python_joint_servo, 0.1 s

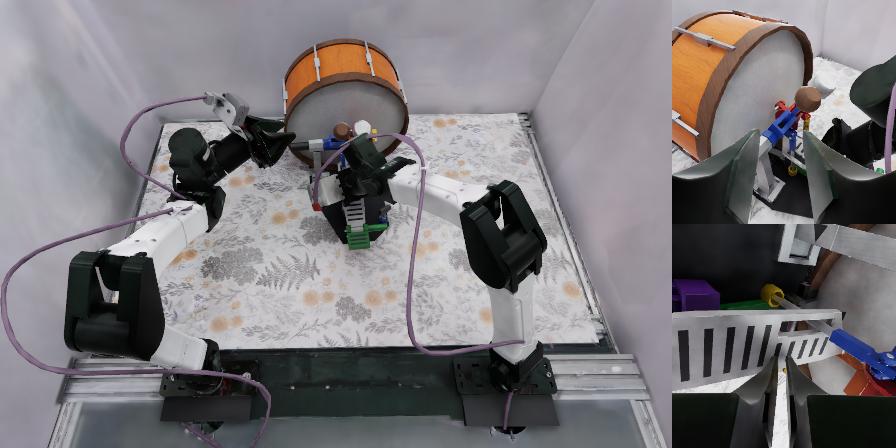R joints 37 119 88 -20 0 -79, 453 -8 93, 51 38 -77, 72 31 62, 5. L joints -7 86 53 43 42 -8, 424 139 301, 65 -75 13, -76 -65 1, 36. Camera -126 23 853, 51 2 -86, 0 -100 -2
right.servo_j([0.646, 2.074, 1.543, -0.351, -0.003, -1.379])
right.gripper.move(0.005)
left.servo_j([-0.120, 1.504, 0.917, 0.756, 0.741, -0.132])
left.gripper.move(0.036)

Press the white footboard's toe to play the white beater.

right.servo_j([0.641, 2.112, 1.531, -0.320, -0.002, -1.375])
